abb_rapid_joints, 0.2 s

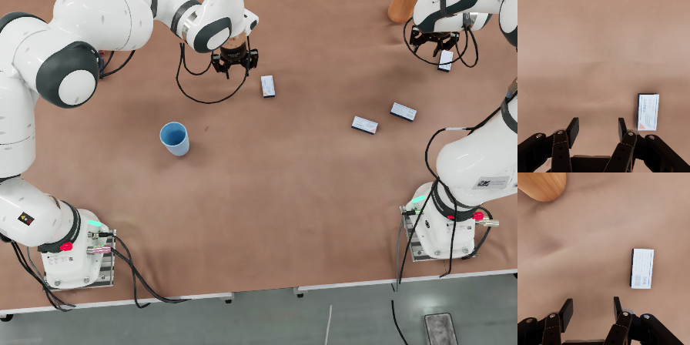R joints -3 13 -3 -137 -1 150 14, 494 -581 78, 0 -3 -100, -31 -95 3, 58. L joints -38 37 -11 -98 6 134 -53, 456 27 83, -2 -4 -100, 3 -100 4, 58. Camera -277 4 1184, 34 -2 -94, -8 -100 -1
T_ROB_R: MoveAbsJ [-3.3,13.2,-2.9,-137.2,-1.0,150.2,13.8], vmax, fine, tool0;
T_ROB_R: g_MoveTo 58.5;
T_ROB_L: MoveAbsJ [-38.1,36.8,-11.2,-97.8,6.2,133.6,-52.5], vmax, fine, tool0;
T_ROB_L: g_MoveTo 58.5;

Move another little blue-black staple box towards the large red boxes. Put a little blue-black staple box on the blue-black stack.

T_ROB_R: MoveAbsJ [-7.7,16.3,-3.2,-135.8,2.5,151.7,7.6], vmax, fine, tool0;
T_ROB_R: g_MoveTo 58.3;
T_ROB_L: MoveAbsJ [-43.1,44.8,-9.3,-86.5,8.9,129.5,-57.7], vmax, fine, tool0;
T_ROB_L: g_MoveTo 58.0;
